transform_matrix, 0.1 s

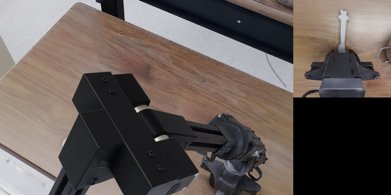R 281 -152 18, -2 1 -100, -1 100 1, 29. Camera 30 -148 635, 45 28 -84, 53 -85 0
matrix: -1.000 -0.013 -0.022 0.281 -0.013 1.000 0.009 -0.152 0.022 0.009 -1.000 0.018; gripper: 0.029

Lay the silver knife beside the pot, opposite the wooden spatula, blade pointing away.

matrix: -1.000 -0.015 -0.012 0.282 -0.015 1.000 0.004 -0.152 0.012 0.005 -1.000 0.055; gripper: 0.032
